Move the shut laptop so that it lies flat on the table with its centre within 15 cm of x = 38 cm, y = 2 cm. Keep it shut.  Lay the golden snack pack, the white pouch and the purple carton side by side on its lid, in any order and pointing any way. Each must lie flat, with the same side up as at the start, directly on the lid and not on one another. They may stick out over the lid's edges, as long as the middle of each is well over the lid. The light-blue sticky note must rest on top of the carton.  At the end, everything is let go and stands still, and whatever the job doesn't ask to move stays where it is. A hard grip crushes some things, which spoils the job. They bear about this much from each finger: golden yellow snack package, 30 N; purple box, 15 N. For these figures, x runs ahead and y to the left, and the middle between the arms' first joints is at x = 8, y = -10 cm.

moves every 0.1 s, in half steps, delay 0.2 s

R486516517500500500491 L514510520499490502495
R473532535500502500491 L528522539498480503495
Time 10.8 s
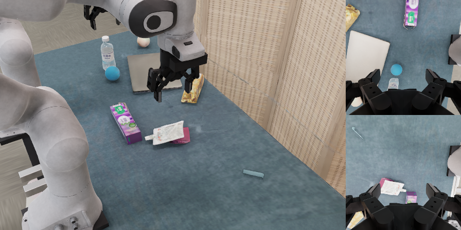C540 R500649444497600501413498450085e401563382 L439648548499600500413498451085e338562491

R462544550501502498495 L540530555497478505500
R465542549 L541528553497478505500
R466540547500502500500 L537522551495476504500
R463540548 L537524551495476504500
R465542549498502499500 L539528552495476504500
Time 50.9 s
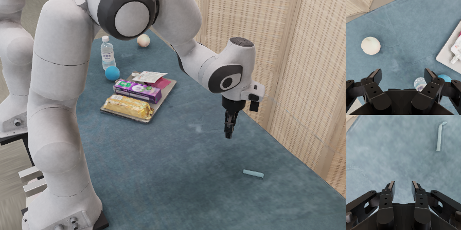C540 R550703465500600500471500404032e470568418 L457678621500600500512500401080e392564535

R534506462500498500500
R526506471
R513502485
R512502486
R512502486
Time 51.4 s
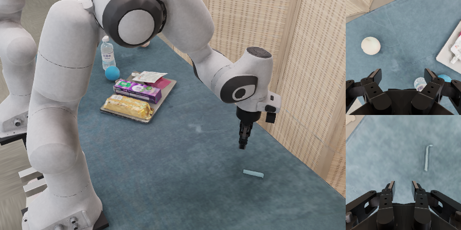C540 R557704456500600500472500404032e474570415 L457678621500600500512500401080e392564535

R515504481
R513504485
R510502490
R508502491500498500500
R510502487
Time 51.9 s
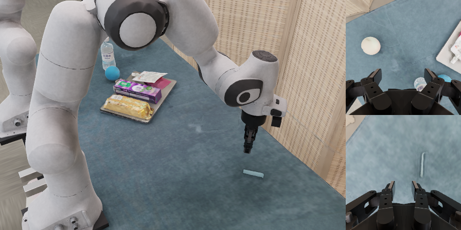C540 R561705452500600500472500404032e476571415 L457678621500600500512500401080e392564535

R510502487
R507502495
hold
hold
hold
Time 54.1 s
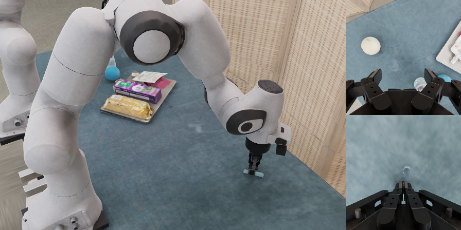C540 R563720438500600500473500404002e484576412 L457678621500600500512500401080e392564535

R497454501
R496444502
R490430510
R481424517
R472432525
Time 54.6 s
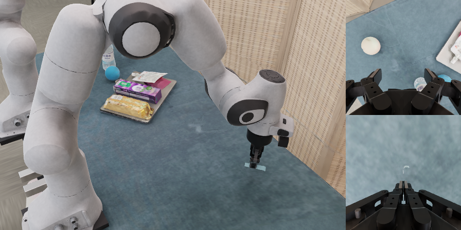C540 R563710439500600500473500404002e478572411 L457678621500600500512500401080e392564535

R468444528
R480474519
R494494506
R502506497
R503504499
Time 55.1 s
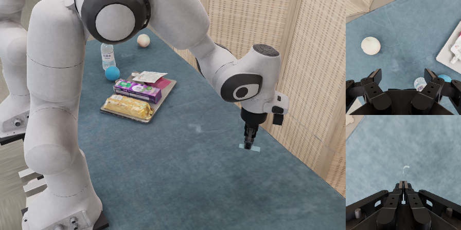C540 R558696444499600500473500404002e468565411 L457678621500600500512500401080e392564535

hold
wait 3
R482500520
R464500539
R449498553500502500499
R449494549
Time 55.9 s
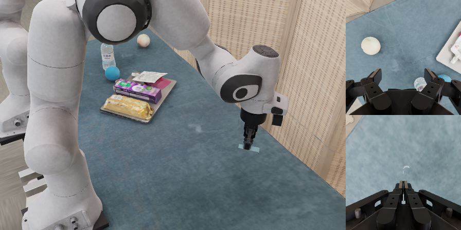C540 R556697446499600500473500404002e468565411 L457678621500600500512500401080e392564535

R452496544
R451498546500504500499
R449498549
R452496548
R453496547
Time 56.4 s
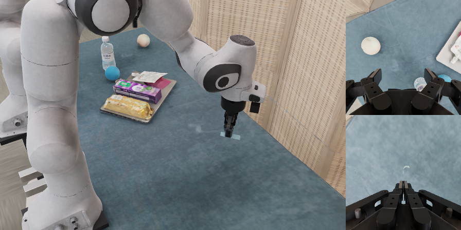C540 R543696459499600500472500404002e462563414 L457678621500600500512500401080e392564535

R453498547
R450498547500504500499
R450496547
R452496548
R452498548
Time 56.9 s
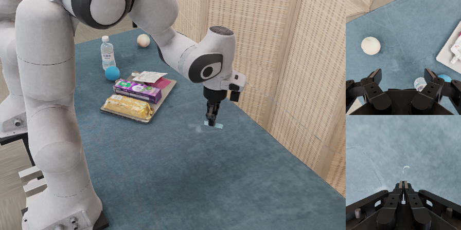C540 R529696474499600500470500405002e457562417 L457678621500600500512500401080e392564535

R453498547498502499499
R451498546
R453496547498502499499
R453496547
R453496545500502500499
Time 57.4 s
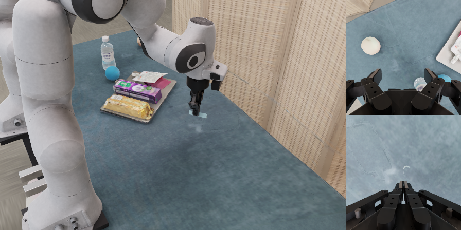C540 R518695486499600500469500405002e454561419 L457678621500600500512500401080e392564535

R453496545
R453498547498504499499
R453498549
R455500550
R457500547
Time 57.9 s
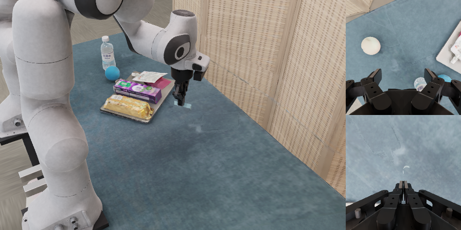C540 R505695498499600500467500406002e451561422 L457678621500600500512500401080e392564535

R457498547500502500499
R454498548
R454498548
R454500548498502499499
R456498549
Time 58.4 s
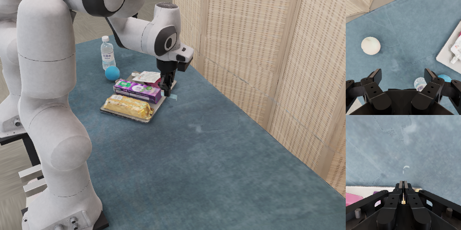C540 R493694511499600501466500406002e451562426 L457678621500600500512500401080e392564535

R456498549498502499499
R456498549
R456500549498504499499
R453500549
R456498549
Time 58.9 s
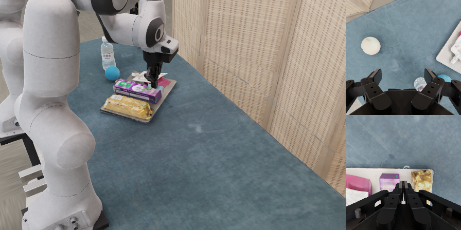C540 R480694524499600500465500406002e451564432 L457678621500600500512500401080e392564535

R456498549
R456500549
R457512547498502499499
R460522546
R478540531
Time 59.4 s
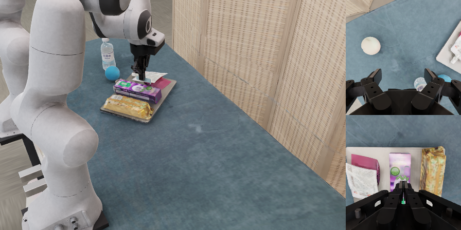C540 R468694537499600500464500407002e452568439 L457678621500600500512500401080e392564535

R491550516
R502544504
R503530502
R502508501501500498525
R502500501501500498525
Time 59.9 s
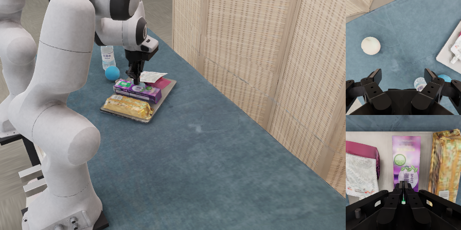C540 R463704543499600500463499407002e454574447 L457678621500600500512500401080e392564535

R503498499501500498521
R503498499501500498512
R501482498
R501466498
R497436489497502501540
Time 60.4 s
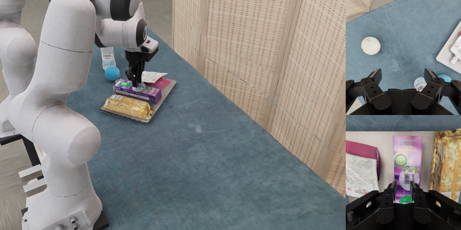C540 R463704543499600500463500407026e454573446 L457678621500600500512500401080e392564535

R492420482499500502540
R484410459499500502540
R477410440500500500540
R473422434499500502538
R476432442502500501529
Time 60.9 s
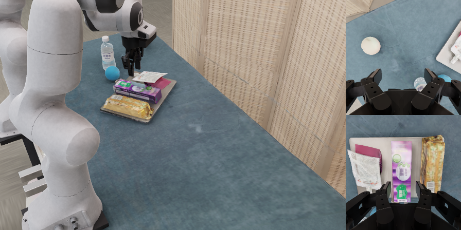C540 R461687538500600500462500407052e447566437 L457678621500600500512500401080e392564535

R487468467499498502520
R497494489499498502511
R501506503
R502502504
hold
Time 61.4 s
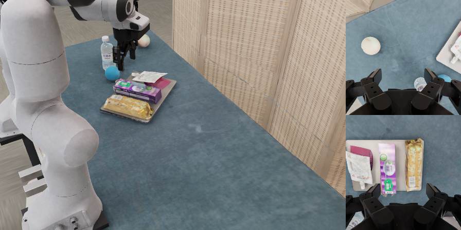C540 R457676529499600500463499407085e437559424 L457678621500600500512500401080e392564535

hold
hold
hold
hold
hold
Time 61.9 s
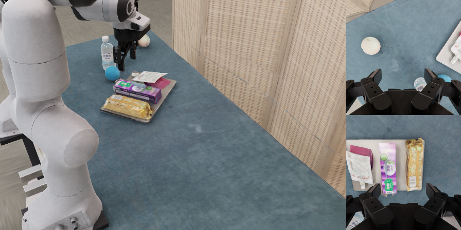C540 R457676529499600500463500407085e438559425 L457678621500600500512500401080e392564535

hold
hold
hold
hold
hold
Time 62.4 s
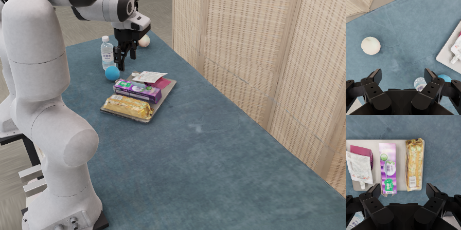C540 R457676529499600500463500407085e438559425 L457678621500600500512500401080e392564535

hold
hold
hold
hold
hold
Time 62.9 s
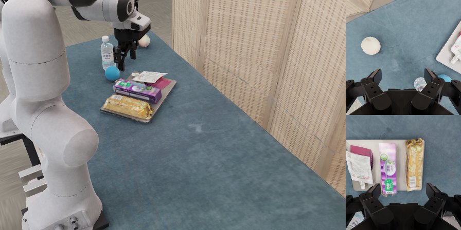C540 R457676529499600500463500407085e438559424 L457678621500600500512500401080e392564535

done
